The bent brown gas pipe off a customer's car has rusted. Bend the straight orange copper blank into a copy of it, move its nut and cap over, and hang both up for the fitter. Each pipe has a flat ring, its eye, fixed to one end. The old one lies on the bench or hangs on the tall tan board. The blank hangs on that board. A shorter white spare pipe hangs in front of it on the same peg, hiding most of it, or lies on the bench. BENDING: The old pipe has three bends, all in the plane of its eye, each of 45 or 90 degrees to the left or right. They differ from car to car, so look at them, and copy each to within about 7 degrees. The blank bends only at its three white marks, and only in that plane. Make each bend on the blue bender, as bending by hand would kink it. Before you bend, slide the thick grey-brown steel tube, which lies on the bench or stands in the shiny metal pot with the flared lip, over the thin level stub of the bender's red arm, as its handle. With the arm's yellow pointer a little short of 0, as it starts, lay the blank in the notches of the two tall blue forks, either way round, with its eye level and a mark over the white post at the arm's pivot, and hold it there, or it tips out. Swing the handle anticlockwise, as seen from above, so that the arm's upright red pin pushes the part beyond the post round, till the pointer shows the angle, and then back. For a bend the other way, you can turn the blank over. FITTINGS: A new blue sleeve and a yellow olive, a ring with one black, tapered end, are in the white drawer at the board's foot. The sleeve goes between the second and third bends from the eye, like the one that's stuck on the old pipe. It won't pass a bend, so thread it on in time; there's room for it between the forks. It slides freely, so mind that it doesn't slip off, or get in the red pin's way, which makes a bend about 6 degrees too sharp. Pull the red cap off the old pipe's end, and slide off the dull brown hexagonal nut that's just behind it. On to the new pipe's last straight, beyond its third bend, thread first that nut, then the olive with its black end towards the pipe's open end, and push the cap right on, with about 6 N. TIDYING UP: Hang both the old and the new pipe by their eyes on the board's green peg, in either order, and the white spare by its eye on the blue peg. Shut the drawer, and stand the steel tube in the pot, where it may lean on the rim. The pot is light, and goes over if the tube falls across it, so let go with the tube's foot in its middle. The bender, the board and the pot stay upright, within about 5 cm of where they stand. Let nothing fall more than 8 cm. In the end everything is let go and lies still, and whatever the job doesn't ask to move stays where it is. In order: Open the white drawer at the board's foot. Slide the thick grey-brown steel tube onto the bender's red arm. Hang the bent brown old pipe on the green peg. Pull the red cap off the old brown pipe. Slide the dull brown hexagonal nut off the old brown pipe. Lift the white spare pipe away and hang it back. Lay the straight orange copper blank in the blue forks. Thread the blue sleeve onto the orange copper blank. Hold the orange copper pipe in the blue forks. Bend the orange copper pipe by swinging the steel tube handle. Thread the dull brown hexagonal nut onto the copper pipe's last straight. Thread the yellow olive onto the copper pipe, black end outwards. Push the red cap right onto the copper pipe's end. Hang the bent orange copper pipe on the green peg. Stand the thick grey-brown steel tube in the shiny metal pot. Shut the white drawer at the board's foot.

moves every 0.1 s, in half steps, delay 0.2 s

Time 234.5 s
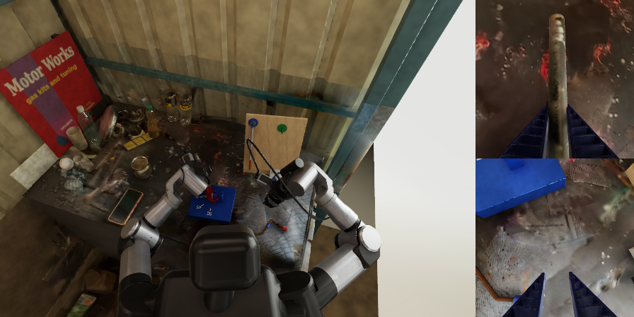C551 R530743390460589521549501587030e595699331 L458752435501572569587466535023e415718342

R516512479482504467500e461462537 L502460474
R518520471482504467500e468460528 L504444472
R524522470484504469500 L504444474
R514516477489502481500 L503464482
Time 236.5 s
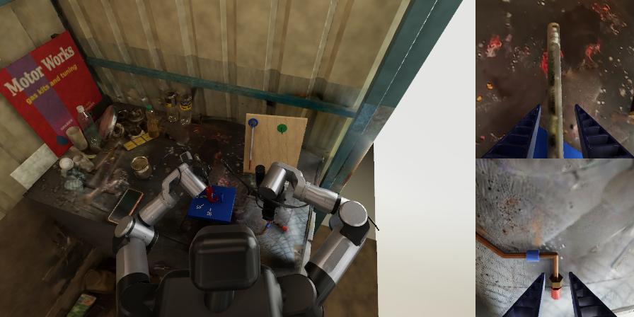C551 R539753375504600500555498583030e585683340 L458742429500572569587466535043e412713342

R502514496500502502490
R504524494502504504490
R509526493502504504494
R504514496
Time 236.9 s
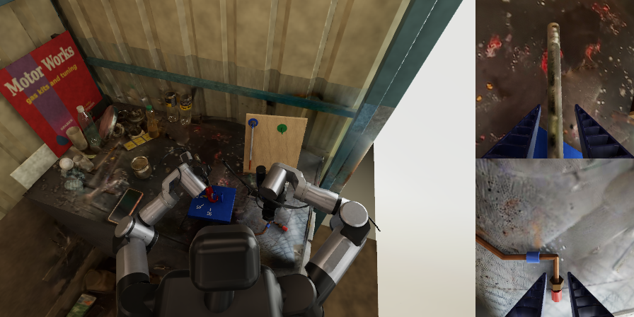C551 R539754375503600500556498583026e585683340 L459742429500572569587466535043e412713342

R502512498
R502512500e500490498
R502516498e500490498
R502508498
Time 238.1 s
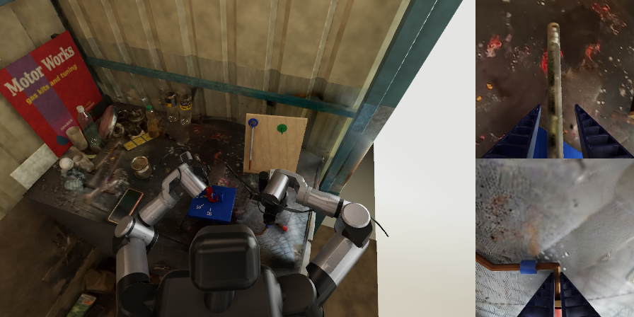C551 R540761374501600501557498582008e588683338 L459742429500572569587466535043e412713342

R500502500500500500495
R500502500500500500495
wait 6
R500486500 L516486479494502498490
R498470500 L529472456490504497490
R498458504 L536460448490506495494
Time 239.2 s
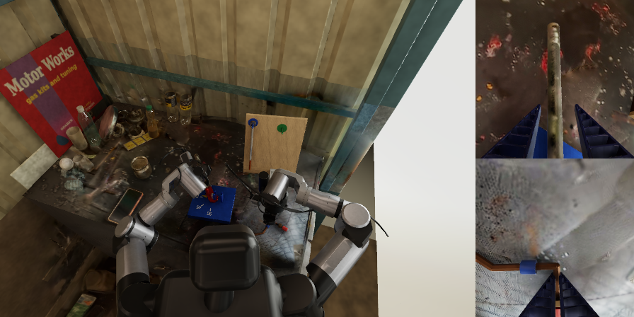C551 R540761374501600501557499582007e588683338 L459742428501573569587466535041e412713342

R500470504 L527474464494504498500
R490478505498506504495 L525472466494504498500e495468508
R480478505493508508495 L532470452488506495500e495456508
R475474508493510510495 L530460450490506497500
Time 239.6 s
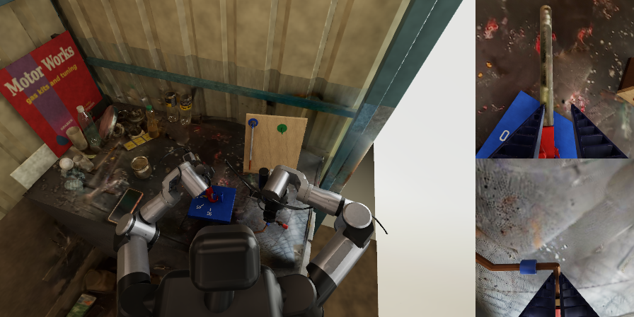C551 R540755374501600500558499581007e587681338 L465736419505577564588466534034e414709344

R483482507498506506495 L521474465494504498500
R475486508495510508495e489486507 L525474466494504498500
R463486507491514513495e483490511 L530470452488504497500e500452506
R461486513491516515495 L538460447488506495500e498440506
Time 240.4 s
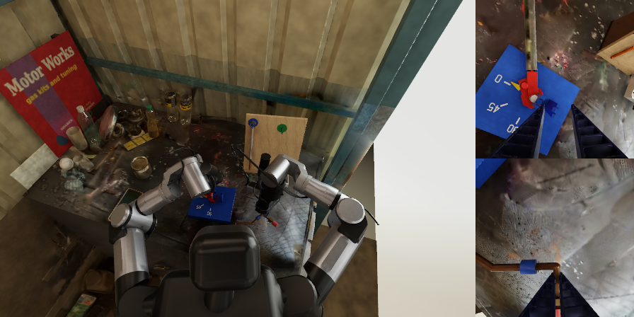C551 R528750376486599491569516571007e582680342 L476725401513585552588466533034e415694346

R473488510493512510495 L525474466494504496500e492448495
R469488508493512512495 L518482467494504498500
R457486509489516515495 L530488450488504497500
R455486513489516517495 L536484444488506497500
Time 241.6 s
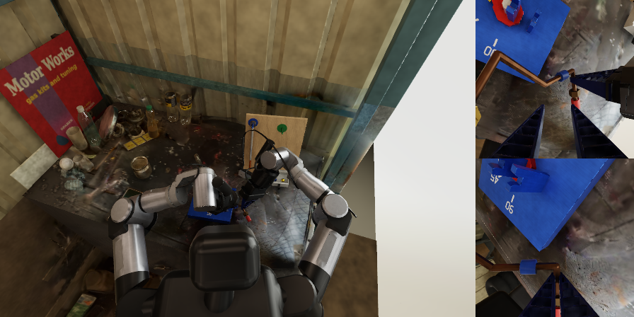C551 R504743381452585479576552540007e573686348 L495728372525592530589466531034e417686347

R480492505495506508495 L503510492
R476490504493508508495
R478492504493508508495 Le494484496
R482494505495508508495 Le494480496
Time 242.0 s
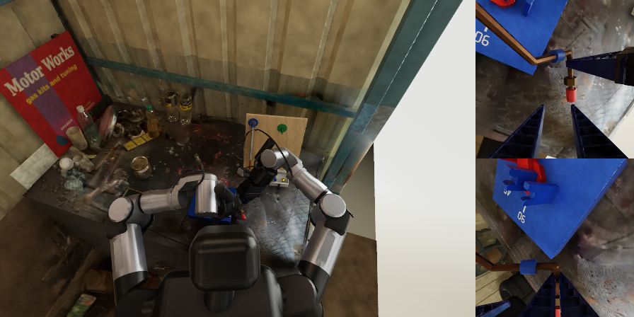C551 R499741382447582479575557533007e572687349 L497731368526592528589466530034e416684346

R486494505498506506495 L498498504
R488494503498504504495
R486492503496504506495
R486492503496506506495
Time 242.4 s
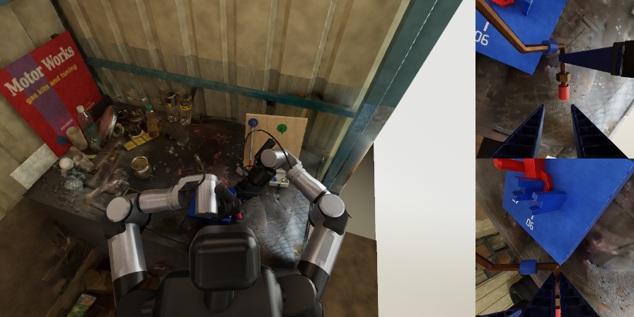C551 R497741383443579479574561528007e572688349 L497731368526592528589466530034e416682346

R488494503498506504495
R494496502
R498496500 Le496490498
Le496490498
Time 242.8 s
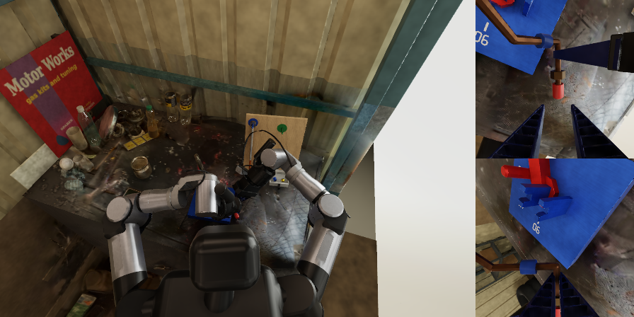C551 R494740384440577480573564524007e571689349 L497731368526592528589466530034e415682346

hold
hold
hold
hold
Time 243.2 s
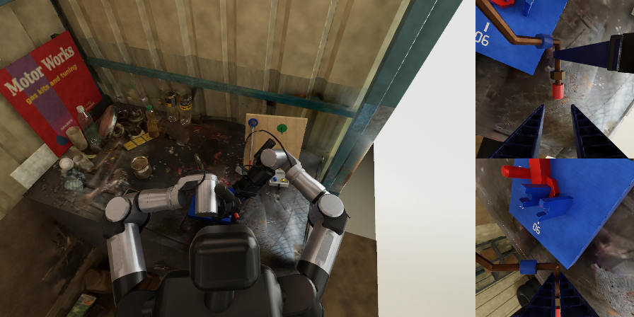C551 R494740384440577480573564524007e571689349 L497731369526592528589466530034e415681345

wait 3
L504514504
L507524509
L508528507498502498500
L506522504
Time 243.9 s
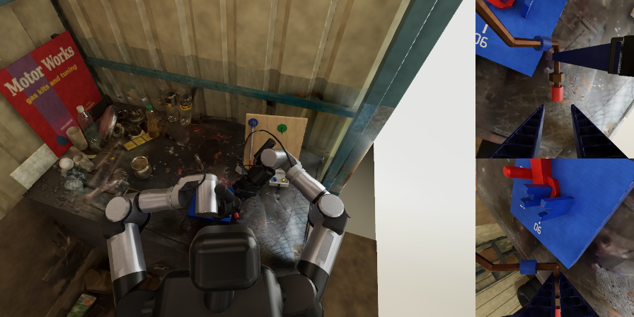C551 R494739384439577480573564524007e571689349 L497733369526592529589466530034e415681345

L502514502
L504512500
L506514500
L504516502
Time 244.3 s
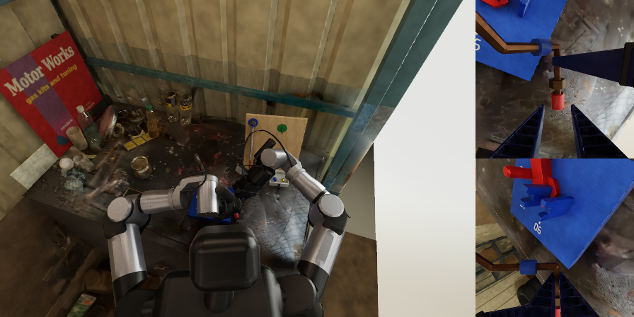C551 R494739384439577480573564524007e571689349 L498736371527592528589465529034e415683346

L504516502
L506516502
L504512500
L502506498500500500466
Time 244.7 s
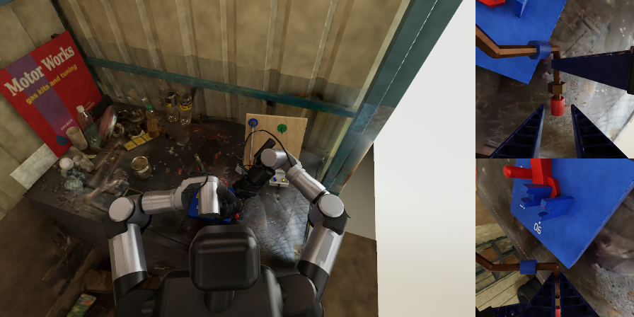C551 R494739384439577480573564524007e571689349 L499738371527592528589465529034e416685346

L502504498500500500466
L502504496498500500480
L502502498498500500484
L502502498500500500484
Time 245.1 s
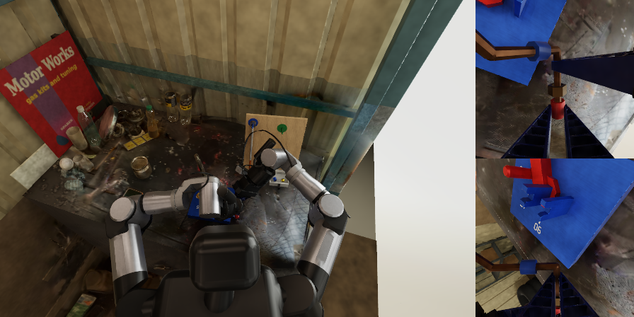C551 R494739384439577480573564524007e571689349 L499739372527592528589465529016e416685346

L502502496500500500484
L500502496
L500502496
hold
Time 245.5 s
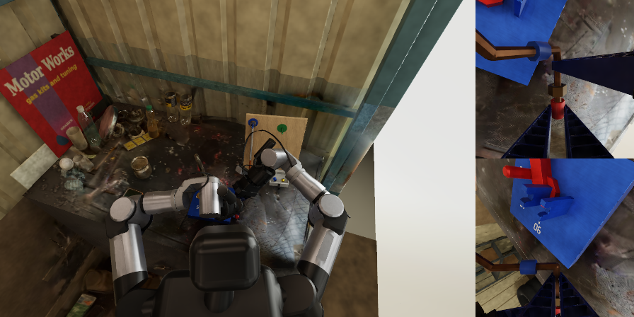C551 R494739384439577480573564524007e571688349 L499739372527592528589465530016e416685346

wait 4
L503502490
L507502482
L510502477
L510502477
L506504474500496504490
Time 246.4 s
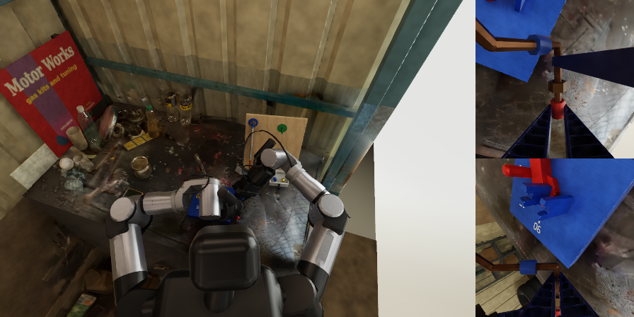C551 R494739384439577480573564524007e571689349 L500740369527592528589465530016e416685346

L504506470498490506490
L500514474495482510490
L491520479491474513490
L489522481491470515490
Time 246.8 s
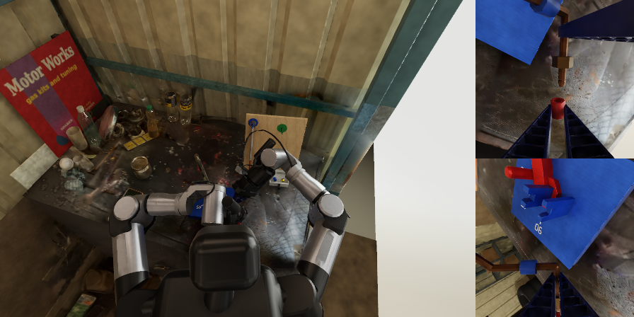C551 R494739384439577480573564524007e571689349 L501741363523594527588468536016e420685347

L491522485491470515490
L491524483491470515490
L489524485491468517490e540476499
L489522483491470517490e538470497
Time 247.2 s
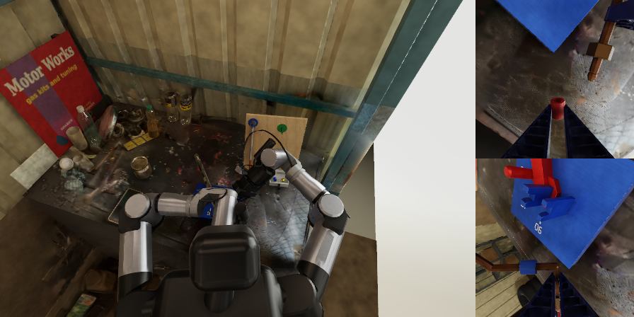C551 R494739384439577480573564524007e571689349 L499746358508597522580481557016e428684348

L491520487493470516490
L491524487493472514490
L493524489493476512490
L496516496495484508490e518480495
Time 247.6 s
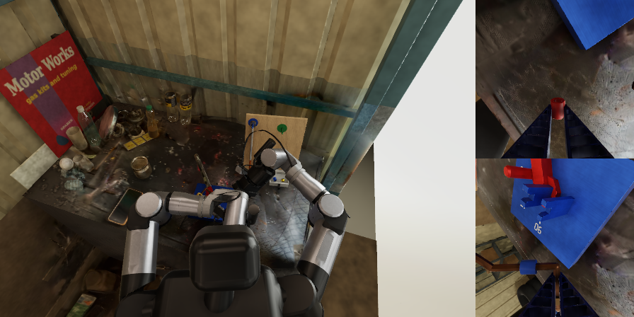C551 R494739384439577480573564524007e571689349 L497752354492599515567494574016e435681348

L498514500498494504490e510476495
L497512510
L497512508
L500512506
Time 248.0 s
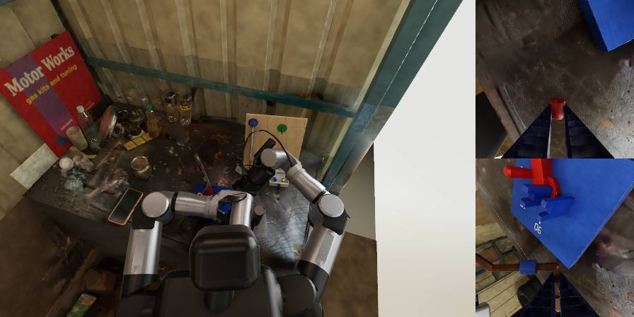C551 R494739384439577480573564524007e571689349 L496755352486599510560500580016e439679347

L502512504502498500490
L502514502e506492498
L502514502e504490498
L498504504
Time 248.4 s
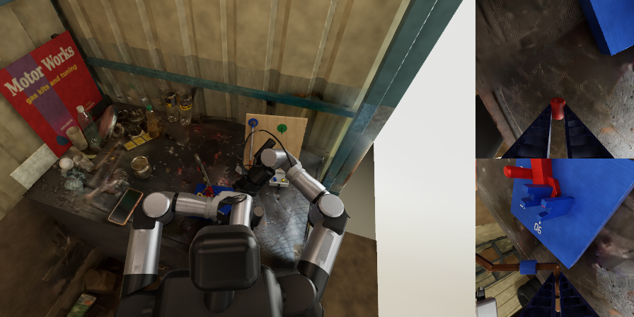C551 R494739384439577480573564524007e571689349 L496758352486599510560500580016e439680347

L500498504
L500498506
L502498506
L502498506
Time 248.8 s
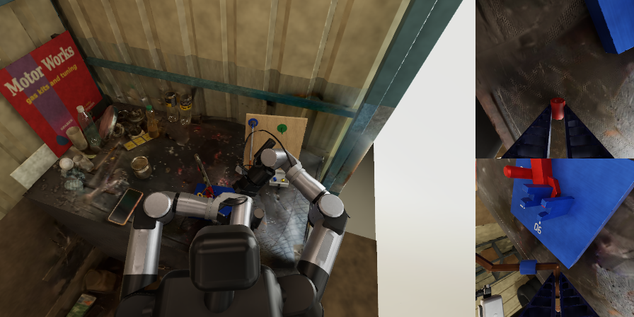C551 R494739384439577480573564524007e571689349 L496760352486598510560500580016e439679347

L502498506
L502498506
L500498506
L500498504
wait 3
L500502502
L500506502
L500508500
L500510498
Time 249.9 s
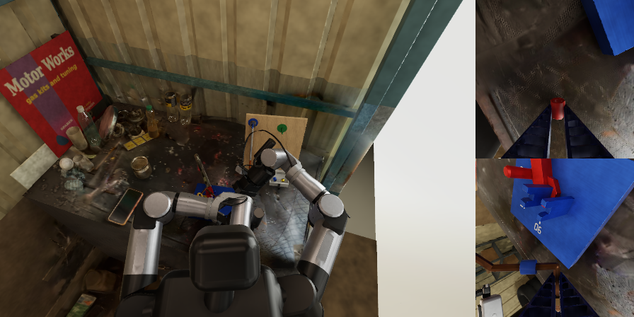C551 R494739384439577480573564524007e571689349 L496760352486598511559500580016e439679347

L500508498498500500514
L500506496498500500505
L500504498
L500502498
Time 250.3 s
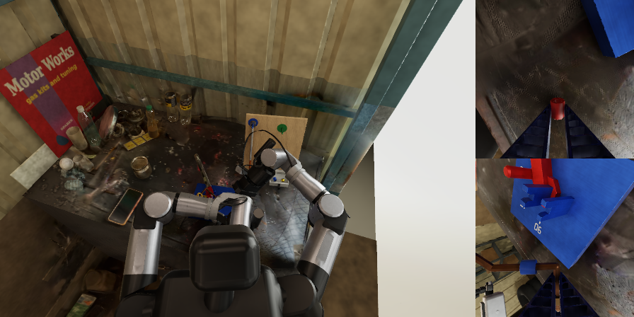C551 R494739384439577480573564524007e571689349 L496761353486598511559499580017e439679347

hold
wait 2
L500502498500500500509
L500502498500500500509
L500502498500500500505
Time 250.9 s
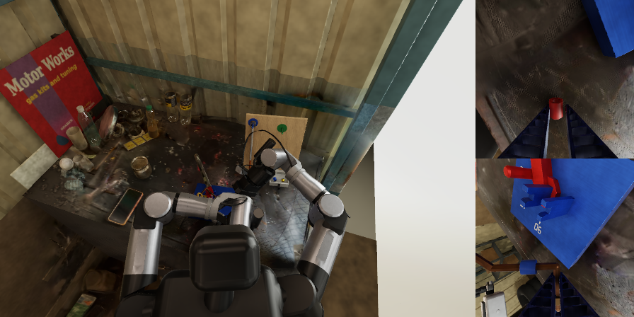C551 R494739384439577480573564524007e571689349 L496761353486598511559500581023e439680347

hold
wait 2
L500466498
L500434498500504498500
L506412506503516490506
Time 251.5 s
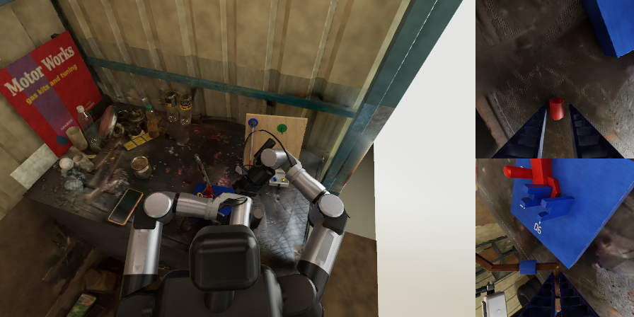C551 R494739384439577480573564524007e571689349 L495760352486598510559500581029e439679347

L504414504503526484506
L502418506507530480500
L501424508509532481500
L500440524511534481500
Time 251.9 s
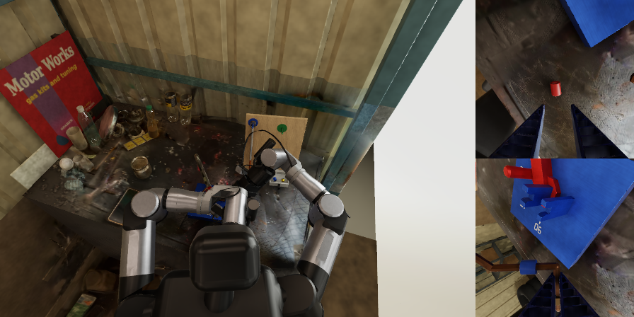C551 R494739384439577480573564524007e571689349 L496745352495599513569494572034e433673346

L499452540511532481500
L496474554511528485500
L498486558513524487500
L496492550511518491500
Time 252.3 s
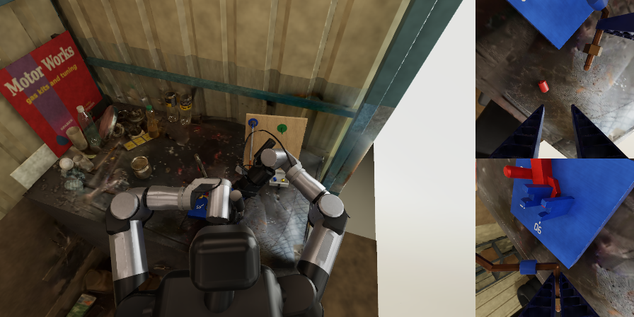C551 R494739384439577480573564524007e571689349 L496734357510598519582481555034e423670344

L497494540509512493500
L500496532507510492500
L498496528504508494500
L498496524504506496500
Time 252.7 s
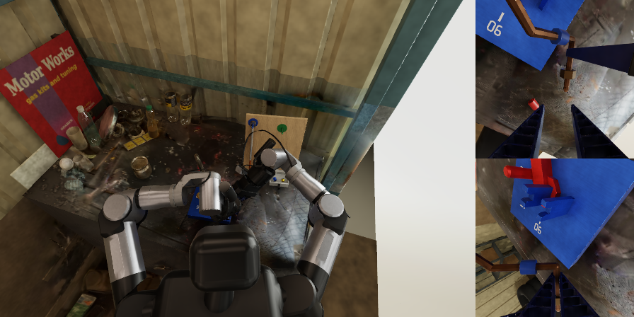C551 R494739384439577480573564524007e571689349 L495733368521595524587471539034e416673344

L499496520504506496500
L499496516504506496500
L499496516
L499496516504504498500
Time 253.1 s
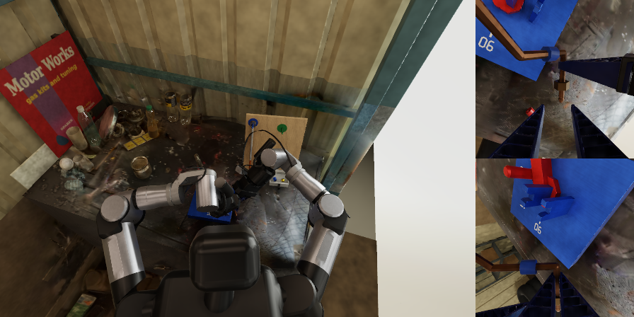C551 R494739384439577480573564524007e571689349 L495733372524593526589468533034e414674344

L499496516504504496500
L497498512e494512502
L498498506
hold
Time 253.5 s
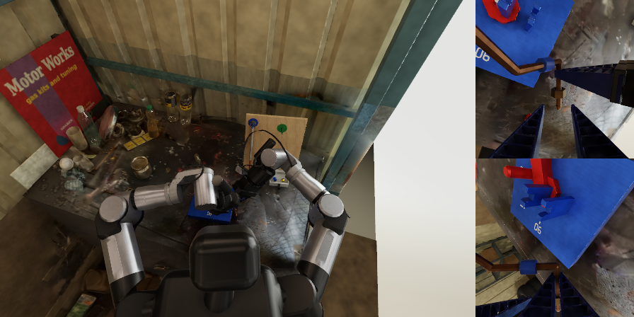C551 R494739384439577480573564524007e571689349 L495733374526593527589466530034e413675343

hold
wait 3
L504512502504504500500
L508522505506504500500
L508526501506504502500
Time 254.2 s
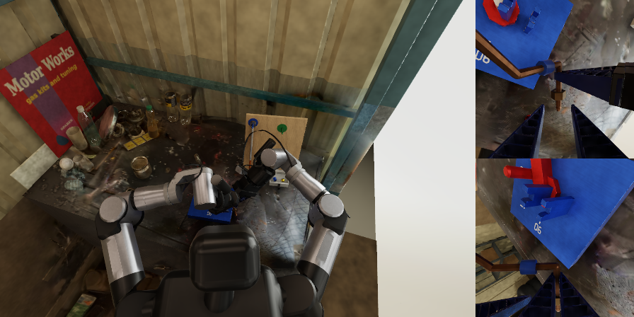C551 R494739384439577480573564524007e571689349 L495733375527592528589465530034e413677344

L506520502504504502500
L504512500
L502510502
L504512504
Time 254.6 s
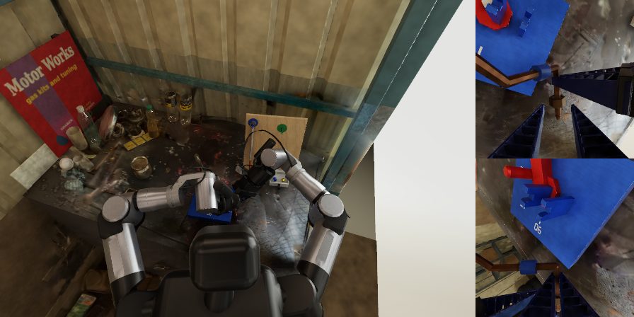C551 R494739384439577480573564524007e571689349 L496736376527591531590465526034e413678344

L504516504
L504514502
L504514502
L502508502500500500465
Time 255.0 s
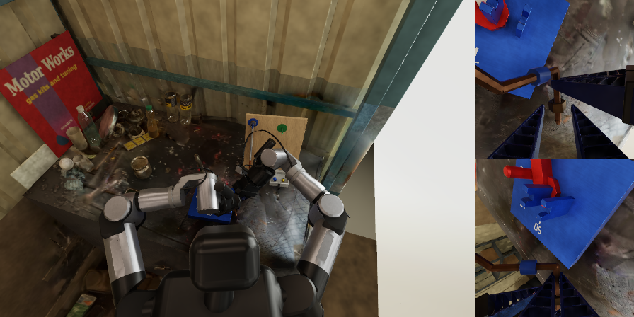C551 R494739384439577480573564524007e571689349 L497738377527591531590465525034e414679345

L500504502500500500465
L500502502500500498479
L500502500500498498480
L498500500500498500480
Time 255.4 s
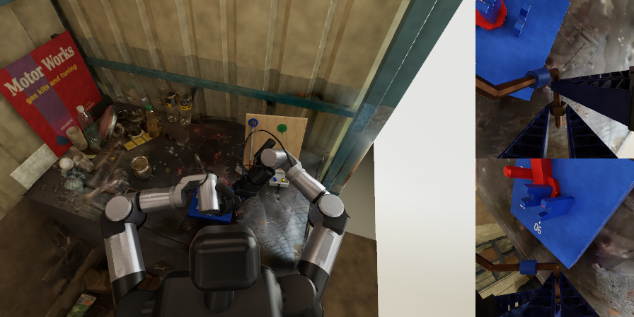C551 R494739384439577480573564524007e571689349 L497740377527591531590465525021e414680345

hold
hold
hold
hold
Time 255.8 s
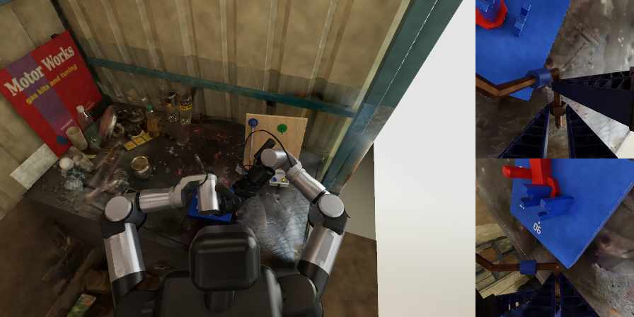C551 R494739384439577480573564524007e571689349 L498740377528591531590464526021e414680345

L501500492
L503502484
L505502480
L505502480
L506502478
L508502476
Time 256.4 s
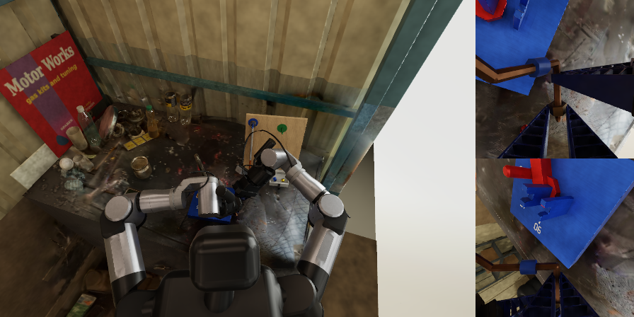C551 R494739384439577480573564524007e571689349 L498740375528591531589464526021e414680345

L508502474
L508504473
L511508463502510496490
L515510453505520492490
